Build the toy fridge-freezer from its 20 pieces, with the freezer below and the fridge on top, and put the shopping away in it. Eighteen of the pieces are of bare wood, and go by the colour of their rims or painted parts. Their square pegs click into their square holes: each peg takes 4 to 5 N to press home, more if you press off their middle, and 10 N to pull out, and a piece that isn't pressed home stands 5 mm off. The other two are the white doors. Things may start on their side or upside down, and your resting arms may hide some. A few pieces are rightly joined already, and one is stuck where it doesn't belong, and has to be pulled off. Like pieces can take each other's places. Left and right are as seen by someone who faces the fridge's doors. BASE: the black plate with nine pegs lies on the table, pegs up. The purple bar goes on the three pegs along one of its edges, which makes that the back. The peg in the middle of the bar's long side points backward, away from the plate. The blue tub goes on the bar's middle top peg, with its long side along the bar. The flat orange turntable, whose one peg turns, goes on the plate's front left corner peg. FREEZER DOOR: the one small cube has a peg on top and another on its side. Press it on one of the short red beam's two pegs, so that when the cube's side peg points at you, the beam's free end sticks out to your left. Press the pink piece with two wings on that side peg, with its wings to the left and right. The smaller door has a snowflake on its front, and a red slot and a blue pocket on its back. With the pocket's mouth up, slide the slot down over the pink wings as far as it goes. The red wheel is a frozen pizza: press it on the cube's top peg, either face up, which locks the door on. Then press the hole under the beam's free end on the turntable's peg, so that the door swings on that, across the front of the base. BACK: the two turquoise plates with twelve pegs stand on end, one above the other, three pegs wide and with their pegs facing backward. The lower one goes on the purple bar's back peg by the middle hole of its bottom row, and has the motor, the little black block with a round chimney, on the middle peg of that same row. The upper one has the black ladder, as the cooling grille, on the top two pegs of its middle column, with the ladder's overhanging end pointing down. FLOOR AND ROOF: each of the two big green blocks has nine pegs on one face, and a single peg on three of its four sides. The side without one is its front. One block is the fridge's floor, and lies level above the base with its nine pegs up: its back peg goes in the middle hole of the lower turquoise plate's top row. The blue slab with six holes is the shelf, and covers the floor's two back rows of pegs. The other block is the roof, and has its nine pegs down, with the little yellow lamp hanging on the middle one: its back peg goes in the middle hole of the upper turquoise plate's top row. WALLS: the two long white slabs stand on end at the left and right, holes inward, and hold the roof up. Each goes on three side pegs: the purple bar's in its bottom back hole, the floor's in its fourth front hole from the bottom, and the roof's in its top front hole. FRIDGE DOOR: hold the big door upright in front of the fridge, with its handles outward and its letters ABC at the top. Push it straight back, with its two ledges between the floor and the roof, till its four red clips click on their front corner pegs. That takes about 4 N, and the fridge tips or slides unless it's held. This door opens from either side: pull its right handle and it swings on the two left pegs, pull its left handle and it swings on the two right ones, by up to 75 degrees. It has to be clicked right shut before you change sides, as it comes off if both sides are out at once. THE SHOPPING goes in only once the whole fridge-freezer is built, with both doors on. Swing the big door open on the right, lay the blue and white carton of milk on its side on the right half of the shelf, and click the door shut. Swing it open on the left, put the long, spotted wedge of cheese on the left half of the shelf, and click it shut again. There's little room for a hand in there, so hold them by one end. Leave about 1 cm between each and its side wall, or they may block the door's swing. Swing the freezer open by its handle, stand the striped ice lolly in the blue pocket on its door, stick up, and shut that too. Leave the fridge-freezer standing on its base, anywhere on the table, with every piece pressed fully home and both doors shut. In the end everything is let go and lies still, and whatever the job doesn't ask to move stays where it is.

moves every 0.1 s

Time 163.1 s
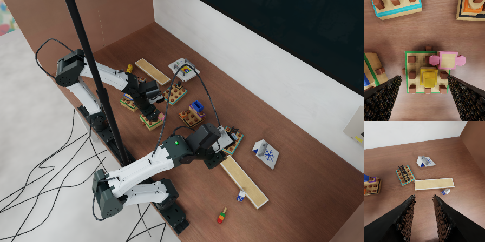C554 R538709365563570533548499412034 L460755446521596516562499421090

hold
L500490498
L499482497499501500500
L502473499499501499500
L506470501499502498500
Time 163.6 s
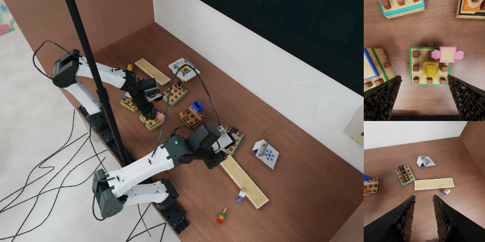C554 R538709365563570533548499412034 L458751446518597516562501421090

L504476512499508503500
L502482522498514508500
L502488528498520512500
L502494528497524514500
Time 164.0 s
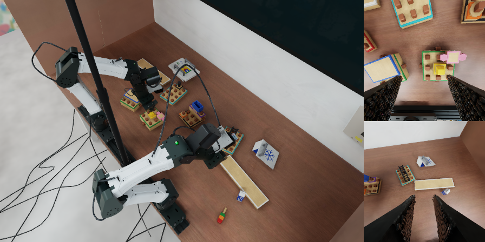C554 R538709365563570533548499412034 L457743454510598515556507417090

L502497528496526514494
L501498529496527513494
L501499530496527513491
L501499530497527513494
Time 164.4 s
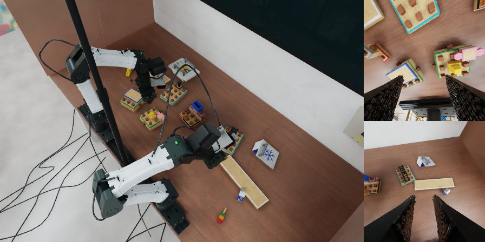C554 R538709365563570533548499412034 L456741463499599511539510408082

L500501531497527514491
L499501533497526514493
L498503534497526515491
L498503535497525515494
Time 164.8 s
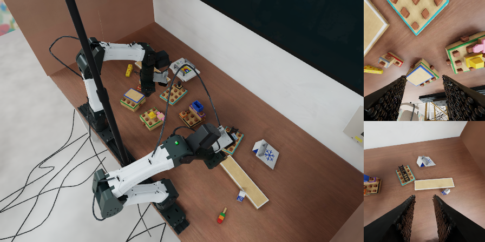C554 R538709365563570533548499412034 L454740475485598509513511401069

L497505535497525515491
L496506536497525515493
L496507535497525515491
L496508535497525516494
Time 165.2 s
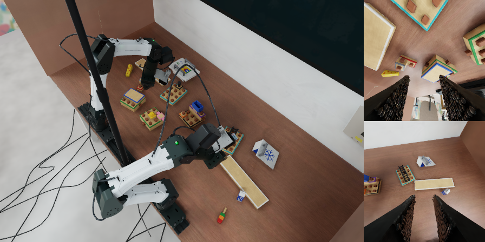C554 R538709365563570533548499412034 L453741485474596512493510401059

L496509536497525516493
L495510536497524516500
L496509525497518512500
L496510522497516511500
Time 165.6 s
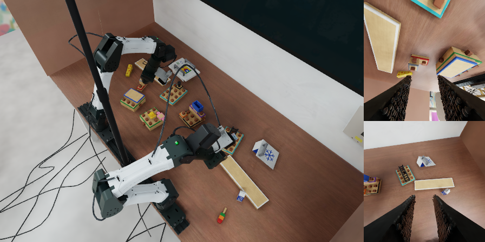C554 R538709365563570533548499412034 L452742496464591518470506405052

L497511520497514510500
L497512521497513510500
L497513518497512509500
L499510512498509506500
